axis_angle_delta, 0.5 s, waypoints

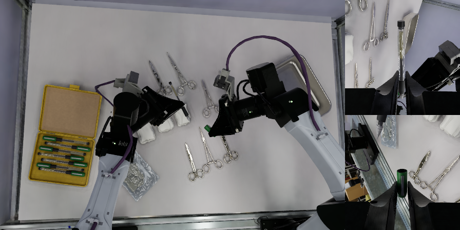R 330 -8 149, -21 78 -59, 45 -46 -77, 13. L 406 95 153, 56 -72 -41, 32 -27 91, 8. Camera 303 199 850, 10 -13 -99, -1 -99 13

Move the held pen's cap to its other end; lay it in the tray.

right position: 0.0 0.0 0.0; rotation: 0.26 -0.80 0.55 0.1; gripper: 0.0
left position: -1.1 0.3 -0.4; rotation: 0.52 -0.71 -0.47 56.1; gripper: 0.0
